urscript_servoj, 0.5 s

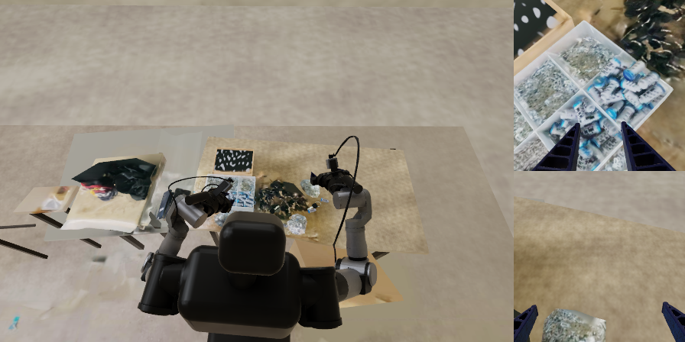R joints -24 -39 -9 -105 -47 68 -97, 540 -309 129, 78 23 -58, 30 -95 2, 103. L joints -17 23 -7 -136 35 91 96, 390 98 104, 56 -45 -70, -66 -75 -5, 37. Camera -103 -42 1246, 48 3 -87, 7 -100 1
servoj([-0.4105, -0.6831, -0.1593, -1.8365, -0.8198, 1.1820, -1.6943]) # right
rq_move(0) # right
servoj([-0.2893, 0.4064, -0.1151, -2.3809, 0.6129, 1.5860, 1.6733]) # left
rq_move(164) # left

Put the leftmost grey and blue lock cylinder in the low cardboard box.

servoj([-0.4954, 0.4414, -0.2839, -2.2568, 0.7692, 1.6290, 1.7402]) # left
rq_move(165) # left
